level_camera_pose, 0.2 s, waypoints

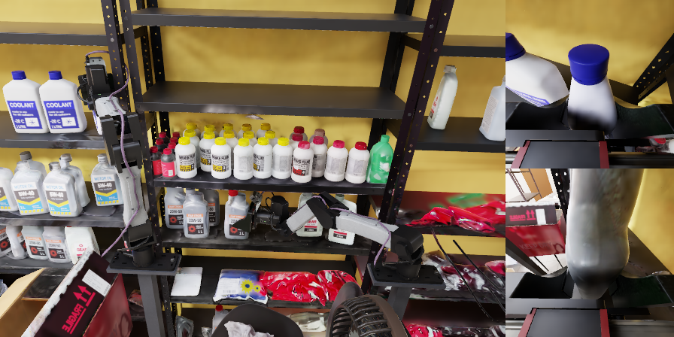R -48 904 1224, -98 -1 18, 18 1 98, 58. L -557 373 1257, -43 2 90, 90 0 43, 58. Camera 986, 1 47 88, 100 -2 0
R488726556402499518518501598058 L361593564457502590590500543058

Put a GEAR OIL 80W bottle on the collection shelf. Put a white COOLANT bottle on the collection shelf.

R488724556402498518518500598018 L361591564457500590590500543018
